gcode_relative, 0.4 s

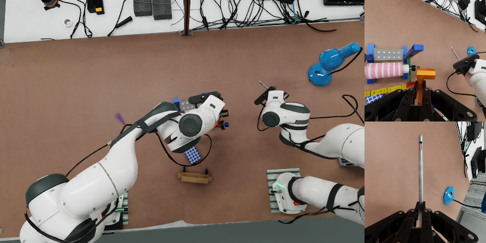R 477 -480 138, 42 -52 -75, 51 -55 67, 10. L 387 -94 324, 25 -40 -88, 3 -91 42, 14. Camera 237 72 1203, 14 -1 -99, -7 -100 0

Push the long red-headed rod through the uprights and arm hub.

T1 G91 G1 X37.1 Y26.4 Z40.4 A-9.7 B-11.7 C17.3 S0.0
T2 G91 G1 X-0.4 Y-0.4 Z-0.5 A0.0 B0.3 C0.1 S0.0
